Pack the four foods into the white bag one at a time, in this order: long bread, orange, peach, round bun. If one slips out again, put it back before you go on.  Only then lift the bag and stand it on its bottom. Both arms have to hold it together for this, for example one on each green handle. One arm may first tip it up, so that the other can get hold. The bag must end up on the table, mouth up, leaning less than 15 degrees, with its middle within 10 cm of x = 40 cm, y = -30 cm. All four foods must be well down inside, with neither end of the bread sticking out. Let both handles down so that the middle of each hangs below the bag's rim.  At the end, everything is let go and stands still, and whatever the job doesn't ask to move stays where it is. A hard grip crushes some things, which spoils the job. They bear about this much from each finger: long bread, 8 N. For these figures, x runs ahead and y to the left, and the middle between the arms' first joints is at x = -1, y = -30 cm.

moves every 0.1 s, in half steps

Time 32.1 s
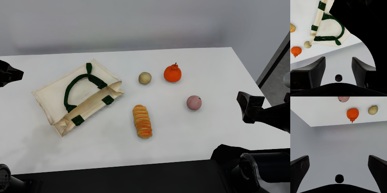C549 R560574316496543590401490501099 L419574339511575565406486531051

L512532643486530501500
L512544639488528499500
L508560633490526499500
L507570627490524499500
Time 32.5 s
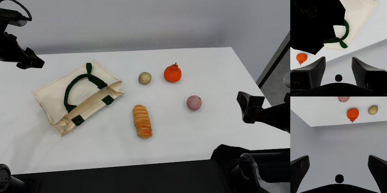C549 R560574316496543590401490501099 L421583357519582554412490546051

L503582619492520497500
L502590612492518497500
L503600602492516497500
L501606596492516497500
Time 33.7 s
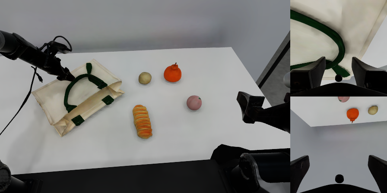C549 R560574316496543590401490501099 L422630390531588537424499565051

L497498512
L497496510
L497496510
L498498506
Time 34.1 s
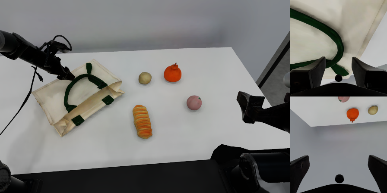C549 R560574316496543590401490501099 L422630392531587538423499564051

L498500504
hold
hold
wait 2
L504518504
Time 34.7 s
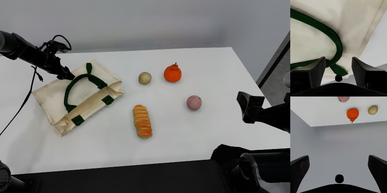C549 R560574316496543590401490501099 L421630392531587539423499564051

L508538507
L511556511
L515564509
L518560507
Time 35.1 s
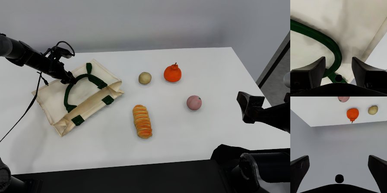C549 R560574316496543590401490501099 L422639394531587539422499563051

L518550507
L514530503
L510516501
L506508498498502502460
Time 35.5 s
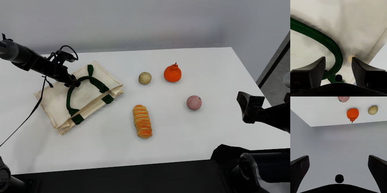C549 R560574316496543590401490501099 L423643395531587539423499563044

L506506498498502502460
L506504496498502500464
L506504496498502500483
L506504496498504502487
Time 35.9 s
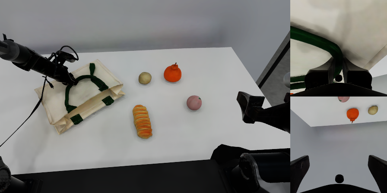C549 R560574316496543590401490501099 L423643395531587539423499563014

L504502496498502502487
L504502496500502500487
hold
hold
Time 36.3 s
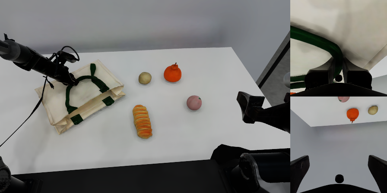C549 R560574316496543590401490501099 L424644395531587539423498564014

hold
hold
hold
hold
